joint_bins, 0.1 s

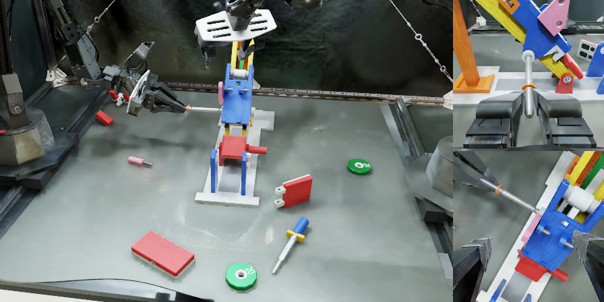R joints 4 13 -9 -35 70 69, 86 24 244, 51 32 -80, 53 -85 0, 66. L joints 48 8 66 53 -64 -11, 139 133 100, -1 -96 -27, -100 1 0, 8. Camera -745 -87 587, 82 11 -56, 13 -99 0

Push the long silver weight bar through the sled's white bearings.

128 128 128 128 128 128 255 126 129 127 126 129 128 6
